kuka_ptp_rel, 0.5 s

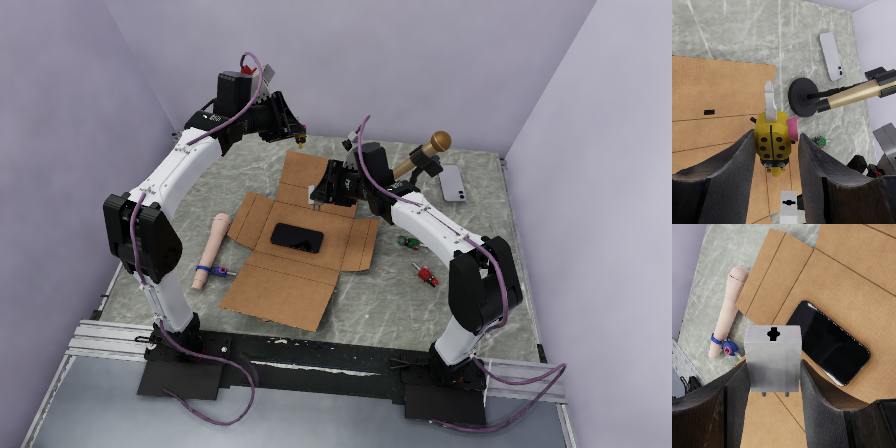R joints 33 97 74 -12 -21 34, 354 23 201, 46 72 -51, 38 -68 -63, 36. L joints -17 105 102 -29 22 -33, 481 92 291, 68 -57 -45, -22 -75 62, 30. Camera -173 -46 924, 53 2 -85, 8 -100 2

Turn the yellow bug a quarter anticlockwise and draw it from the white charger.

R: PTP_REL {A1 2.58, A2 5.12, A3 5.96, A4 -14.98, A5 9.50, A6 -2.07}
R: GRIP(0.0)
L: PTP_REL {A1 5.80, A2 1.53, A3 3.42, A4 -12.96, A5 4.50, A6 20.26}
L: GRIP(0.0)
